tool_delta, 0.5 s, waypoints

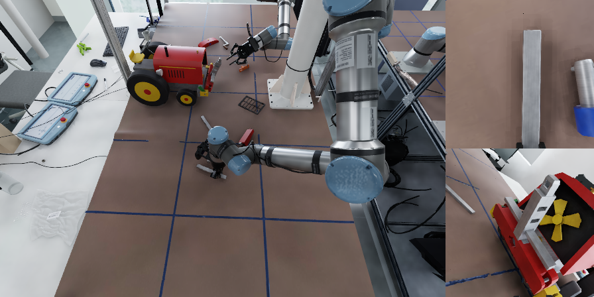R 40 854 1228, -83 34 -43, -54 -67 51, 30. L -21 975 514, 0 100 0, 43 0 90, 18. Camera 1009, 0 83 56, 100 0 0

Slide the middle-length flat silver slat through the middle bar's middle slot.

R500500500500500500499 L564628419513509546482
